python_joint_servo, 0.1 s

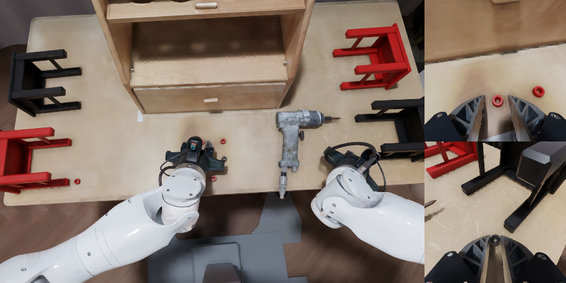R joints -72 -20 26 -118 98 -25 -77, 342 -388 14, 49 -53 -70, -74 -68 0, 13. L joints 66 -56 -21 -108 -69 22 56, 414 24 11, 70 -18 -69, -25 -97 0, 32. Camera 191 2 771, 29 -1 -96, -8 -100 -1
right.servo_j([-1.251, -0.349, 0.456, -2.058, 1.706, -0.432, -1.353])
right.gripper.move(0.013)
left.servo_j([1.159, -0.971, -0.368, -1.878, -1.202, 0.376, 0.974])
left.gripper.move(0.032)

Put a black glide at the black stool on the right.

right.servo_j([-1.253, -0.351, 0.455, -2.044, 1.710, -0.433, -1.340])
right.gripper.move(0.026)
left.servo_j([1.159, -0.973, -0.363, -1.868, -1.195, 0.374, 0.961])
left.gripper.move(0.006)
